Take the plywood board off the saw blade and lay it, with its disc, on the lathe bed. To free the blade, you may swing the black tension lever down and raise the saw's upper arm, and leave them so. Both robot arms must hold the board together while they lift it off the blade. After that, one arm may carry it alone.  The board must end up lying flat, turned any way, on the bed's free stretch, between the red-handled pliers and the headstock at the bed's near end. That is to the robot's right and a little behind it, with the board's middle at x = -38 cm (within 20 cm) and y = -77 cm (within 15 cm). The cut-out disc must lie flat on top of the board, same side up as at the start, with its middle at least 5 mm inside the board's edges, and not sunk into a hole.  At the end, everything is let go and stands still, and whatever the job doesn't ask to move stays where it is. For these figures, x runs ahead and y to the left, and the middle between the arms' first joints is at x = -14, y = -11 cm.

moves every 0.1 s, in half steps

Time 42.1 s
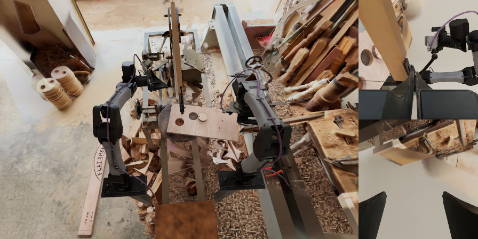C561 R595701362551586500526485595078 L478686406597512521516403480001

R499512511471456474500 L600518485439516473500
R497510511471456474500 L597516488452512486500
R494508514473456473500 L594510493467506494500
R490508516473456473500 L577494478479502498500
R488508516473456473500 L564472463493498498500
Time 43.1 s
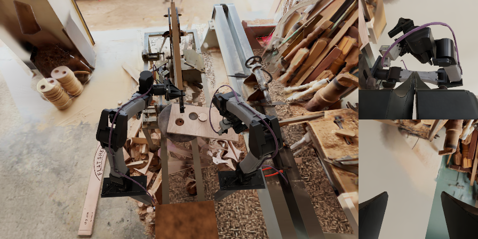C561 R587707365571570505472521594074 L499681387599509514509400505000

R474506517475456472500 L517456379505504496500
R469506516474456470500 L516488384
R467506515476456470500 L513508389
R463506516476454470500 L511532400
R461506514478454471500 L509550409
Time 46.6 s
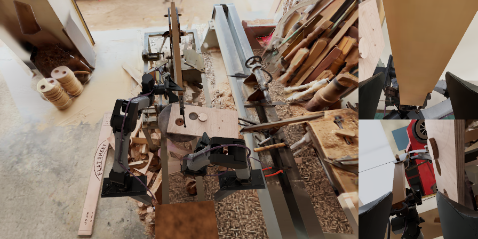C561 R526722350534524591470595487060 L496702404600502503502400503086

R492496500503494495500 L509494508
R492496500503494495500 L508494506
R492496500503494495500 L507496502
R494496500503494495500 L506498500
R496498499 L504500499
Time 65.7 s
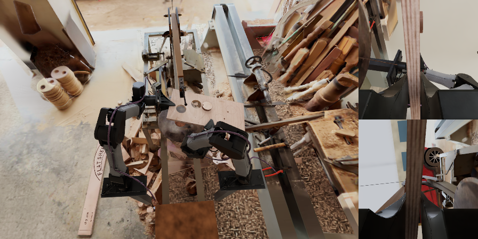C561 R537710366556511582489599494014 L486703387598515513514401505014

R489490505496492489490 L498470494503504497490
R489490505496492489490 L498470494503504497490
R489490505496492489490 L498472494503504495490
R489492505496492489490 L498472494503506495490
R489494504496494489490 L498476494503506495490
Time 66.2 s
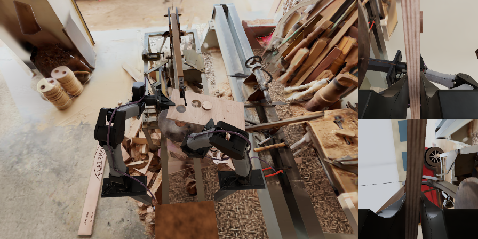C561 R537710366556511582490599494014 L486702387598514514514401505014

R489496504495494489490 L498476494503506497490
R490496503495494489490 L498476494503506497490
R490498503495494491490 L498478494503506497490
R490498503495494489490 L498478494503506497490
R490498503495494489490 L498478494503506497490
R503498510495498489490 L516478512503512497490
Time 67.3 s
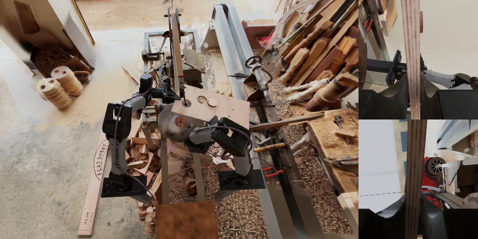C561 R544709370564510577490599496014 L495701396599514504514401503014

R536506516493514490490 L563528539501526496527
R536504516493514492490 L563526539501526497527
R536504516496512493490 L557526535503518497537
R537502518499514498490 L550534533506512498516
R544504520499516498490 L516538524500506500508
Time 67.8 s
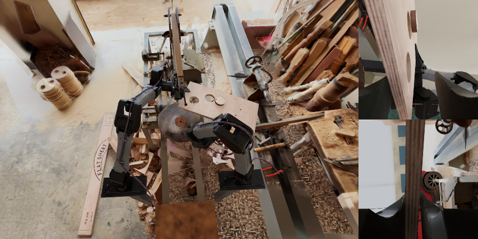C561 R553709373572510569493600493014 L506700403599512493512401500056

R553506521500520500490 L484540522
R565512521500526500490 L453536517
R572516522500530500490 L436534516
R584522522502534499490 L418528511
R592524519507536502490 L409518503511500496500
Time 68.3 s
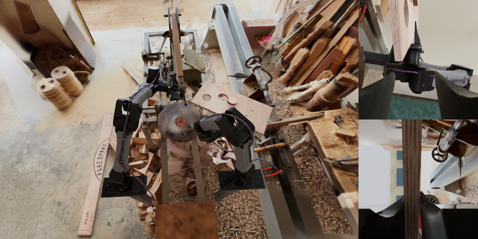C561 R569713375586509551496599489014 L498702403599513491513401509056

R598522519514538504490 L422510497516500497500
R604520518519540507490 L434502489520502496500
R609522512523542505490 L459504496522502497500
R611522507526542504490 L478508505526502496500
R612526496528542504490 L488510510522500497500
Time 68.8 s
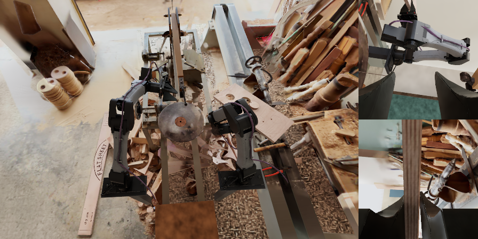C561 R595721374598507518496598482014 L489701401599512490513401506056

R612526490534542502490 L490512509514500498500
R612528482538542501490 L490512509510500499500
R610532476541540498490 L492512507508498500500
R608534464542542495490 L492514509508498500500
R606534456543542491490 L492516507
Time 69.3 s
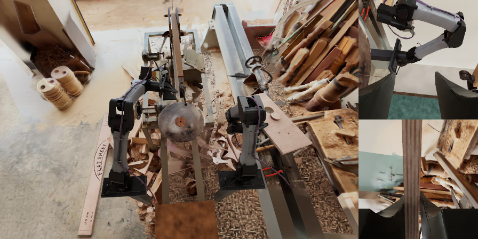C561 R617730365599506487492598480014 L489700401599511490511401500056

R602536445543542489490 L490522503
R597536436544542486490 L490524503
R589536424543542484490 L491524505
R581540416543540482490 L491524505
R571542404538540480490 L490524503
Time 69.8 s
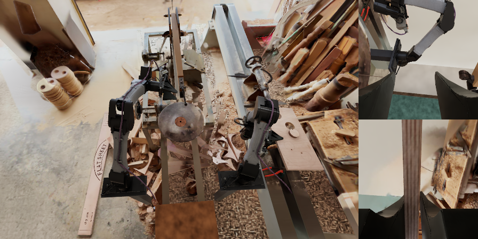C561 R638740348590504457488598485014 L489700401599511491511401500056

R563542399533542479490 L490524503
R553544393535542477490 L491524505
R545542389536542474490 L491524505
R533540385533540473490 L490524503
R523542380528540475490 L490524503
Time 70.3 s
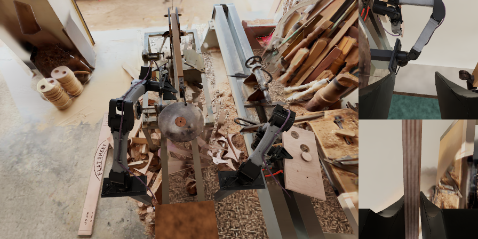C561 R649753321571504429486599491014 L489700401599511491511401500056

R505542375525538473490 L491524505
R490542373521538474490 L491524505
R473542374518536476490 L490524503
R461544376515534474490 L490524503
R449546378515534474490 L491524505
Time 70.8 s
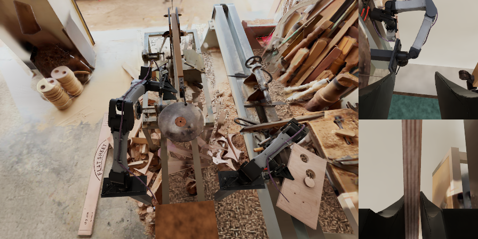C561 R646764294549504413486599497014 L489700401599511491511401500056

R441548380514534471490 L491524505
R436548388510534472490 L491524505
R427552393510532472490 L490524503
R431566415512526465490 L490524503
R436574436511520467490 L491524505
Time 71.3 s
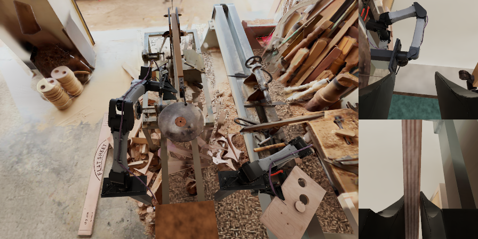C561 R633777273528504404487599500014 L489700401599511491511401500056

R453574464508510472490 L490524503
R471564482507504470490 L491524505
R489534493507502470490 L491524505
R496510495509502468490 L491524505
R497492497509502468490 L490524503
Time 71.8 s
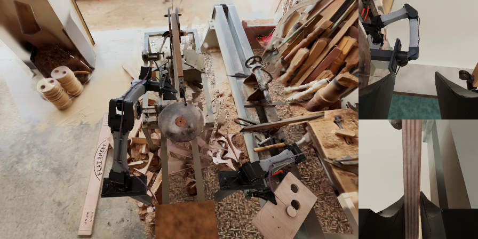C561 R627790268525503403485599500014 L489700401599511491511401500056

R497492497509502468490 L491524505
R497492497509502468490 L491524505
R497492497509502468490 L491524505
R497492497509502468490 L491524505
R497492497509502468490 L491524505
R497492497509502468490 L490524503
R497490497507502470490 L490524503
R497490499506500473490 L491522505
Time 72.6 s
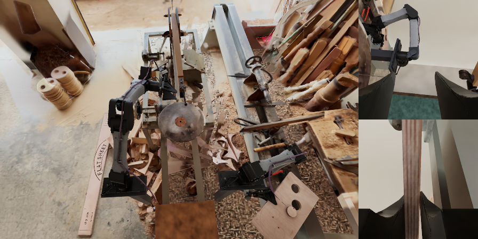C561 R627790268524504403489599501014 L488700401599511491511401500056

R497492499505500477490 L492522502
R497492499504500480490 L495522504
R497494499505500482490 L495522504
R497494499505500482490 L495522504
R496494499505500484490 L495522504
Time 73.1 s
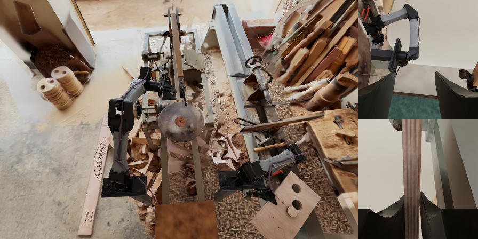C561 R627790268524504403493600502014 L488700401599511491511401500056

R496494499504500486490 L495522504
R495492497503500489490 L495522504
R495490497501500489490 L495520504
R495490497503500489490 L495520504
R496492499503500484490 L497520503
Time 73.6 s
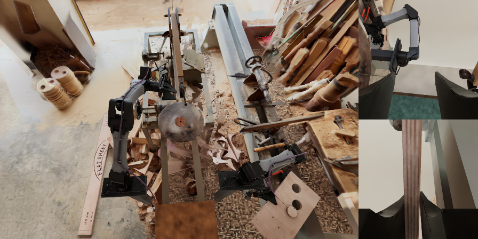C561 R627790268524504403493600502014 L488700401599511491511401500056

R496492499503500484490 L497520503
R496490499502500487490 L497520503
R496492499503500484490 L497520503
R496494499503500484490 L497520503
R496494499503500484490 L497520503
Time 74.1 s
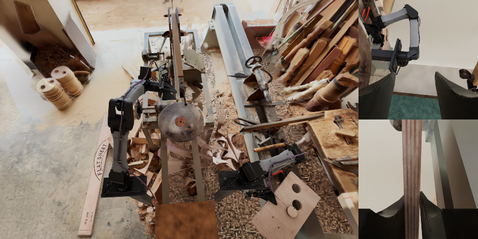C561 R627789268524503403492600502014 L488700402599511491511401500056

R496494499503500484490 L497520503
R497494499503500484490 L497520503
R497496499505500484490 L498520501
R498496501505500484490 L500518500
R496494499502500487490 L500518500
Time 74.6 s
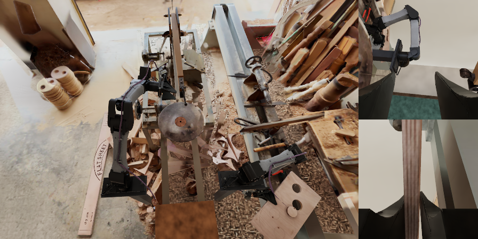C561 R627790268525504403494600502014 L488700402599511491511401499056

R496490499501500491490 L500518500
R496492499504500486490 L500518500
R497494499505500482490 L500518500
R496492499502500487490 L500518500
R496490499503500489490 L500518500
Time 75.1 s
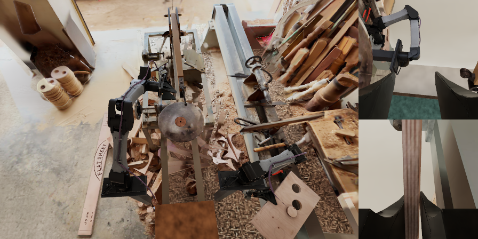C561 R627790268524503403492600501014 L488700402599511491511401499056

R496492499503500484490 L500516500
R496494499505500484490 L500516500
R496492499503500484490 L501516502
R496492499504500486490 L501516502
R496490499502500487490 L501516502
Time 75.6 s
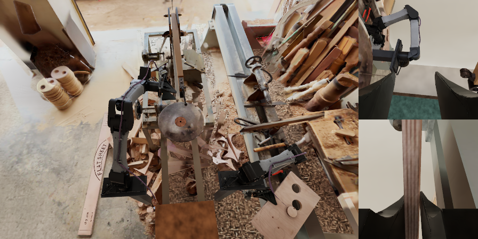C561 R627790268525503403493600502014 L488700402599511491511401499056

R496492499504500486490 L501516502
R497492499504500486490 L501516502
R497492499504500486490 L501516502
R496488499503500489490 L501516502
R496488499503500489490 L500516500
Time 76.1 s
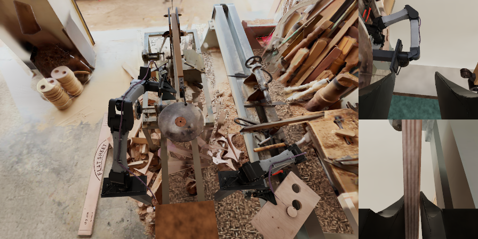C561 R627790268525504403494600502014 L488700402599511491511401499056

R496488499502500487490 L500514500
R496488499502500487490 L500514500
R496490499503500484490 L500514500
R497492499505500482490 L500514500
R497492499503500484490 L500514500
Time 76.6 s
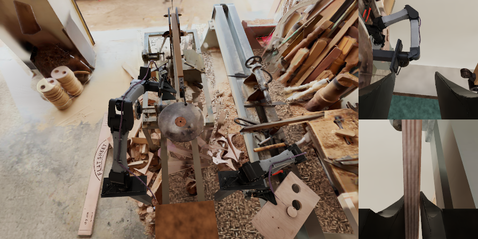C561 R627790268525503403492600501014 L488701402599511491511401499056

R497492499503500484490 L500514500
R498492501505500484490 L501512502
R497494499505500484490 L501508502
R496492499504502486490 L500506500
R495506497501502491490 L500506500
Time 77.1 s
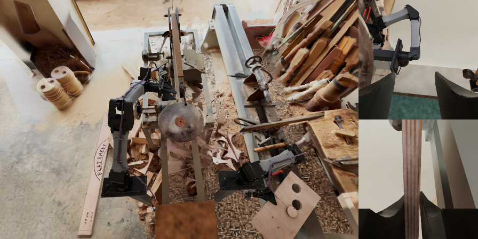C561 R627790268525504403494600502014 L488702402599511491511401500056

R493524498503502489490 L500504500
R493544498503502484490 L500504500
R491552497503502484490 L501504502
R492550496505504484490 L501504502
R494546495507506481490 L501504502
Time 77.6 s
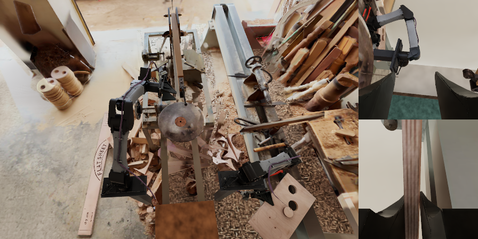C561 R627800268525504403493600502014 L487702402599511491511401500056

R498542494505506484490 L501504502
R498542492507506487490 L501504502
R494526494505506490490 L501504502
R496522493503506495490 L501504502
R499522496503504495490
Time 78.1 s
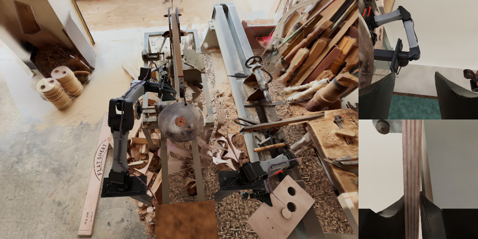C561 R628808267521505402495600504014 L488702402599511491511401501056

R496518495503504491490
R497514497503502491490
R497514497503502489490
R497518497503502491490
R497518497501502491490
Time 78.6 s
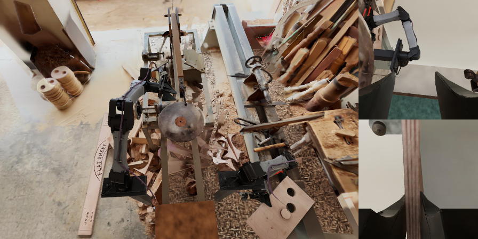C561 R628811267521506402496600505013 L488702402599511491512401501056

R497518497502502493490
R495520497502502493490
R495514497
R492510496
R492506496
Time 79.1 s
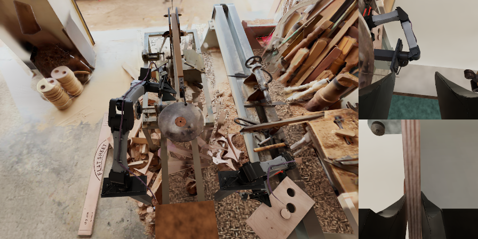C561 R628813267521506402498600506014 L488703402599512491512401501056

R492506496
R492506496
R492506496
R493506498
R493504498
R493504498
R492504496
R492504496502504499519
R493502498502504499519
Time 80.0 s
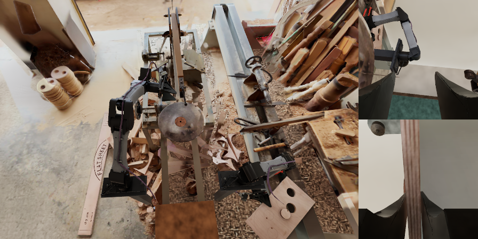C561 R629813267521506402499600506024 L488703402599512491512401501056

R493502498502504499540
R491502499500502500525
R493502498500502500514
R491502497
R486502496
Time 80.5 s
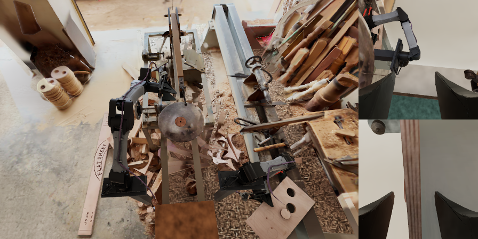C561 R630813267522505403500600505056 L488703402599512491512401501056

R484502497
R478502509503504501500
R470502524505504503500
R464504540508506500500
R458504547510510497500
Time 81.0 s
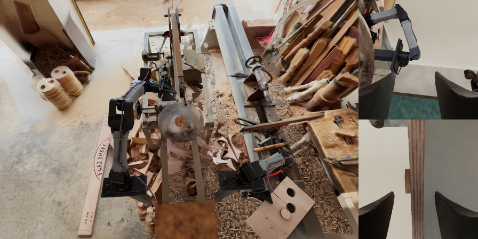C561 R629813273525507404497600506056 L488702402599512491512401501056

R459504549510514497500
R459504549510516497500
R461496548510516497500
R463488549510518497500
R471460534508518498500
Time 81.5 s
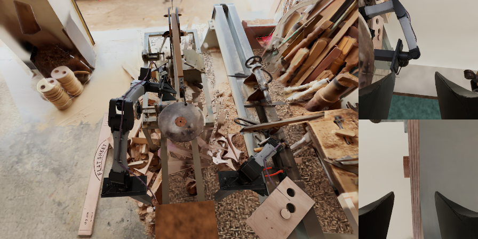C561 R625812283526510404495599509056 L488702402599512491512401501056

R482434522509518495500
R485428511507516496500
R486436509505512496500
R485462505503510497500
R484480501503508497500
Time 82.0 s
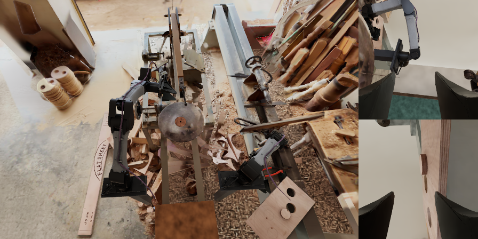C561 R625802286522512403496599511056 L488702402599512491512401501056

R485490500503508497500
R488490502503508497500
R490490503503508497500
R490492503503508497500
R490490503503508497500
R490492503503508497500
R490492503503508497500
R490492503503508497500
R490492503503508497500
R490492503503508497500
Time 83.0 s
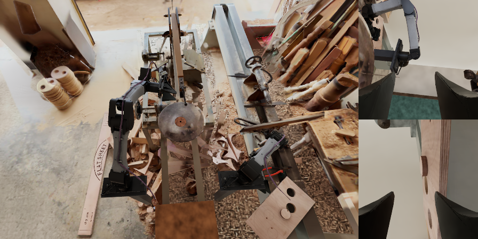C561 R624801285521512403497599512056 L488702402599512491512401501056

R490492503503506497500
R492494502
R494496502
hold
hold
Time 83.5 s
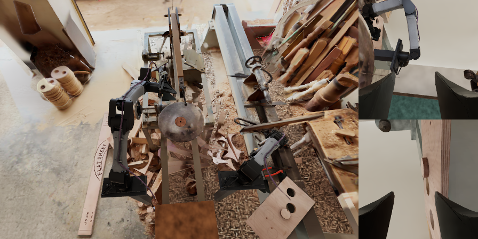C561 R623800286519513403498599513056 L488702402599512491512401501056

hold
hold
hold
hold
hold
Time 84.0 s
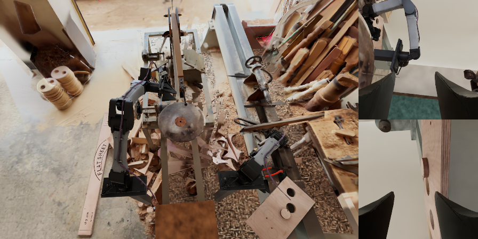C561 R623800286519513403498599513056 L488702402599512491512401501056

done
